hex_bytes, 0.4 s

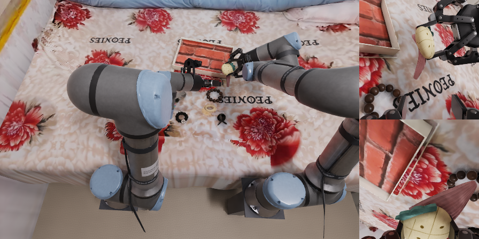R 235 788 689, -71 69 13, 21 39 -89, 54. L 165 785 596, 78 53 34, 62 -63 -46, 60. Camera 932, 0 89 46, 100 0 0

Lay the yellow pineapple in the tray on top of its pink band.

90E4D7AA64D7D6976D89E4587EF6EEC8763AB4612B
